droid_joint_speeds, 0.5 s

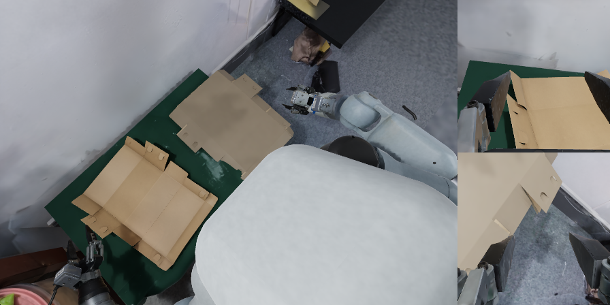R joints -146 65 90 140 13 -16 -27, 236 -444 404, 71 -7 -70, 43 -75 51, 55. L joints 109 -69 -74 -132 -51 31 21, 383 352 473, 93 -22 -29, -14 -95 27, 69. Camera 95 24 1194, 19 -20 -96, -73 -68 0

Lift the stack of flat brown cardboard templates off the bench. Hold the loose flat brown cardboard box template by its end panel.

[-0.30, 0.46, -0.98, -0.04, -1.58, 0.58, 1.04, 0.56, 0.24, -0.02, 0.07, 0.10, -0.36, -0.16, -0.14, 0.52]
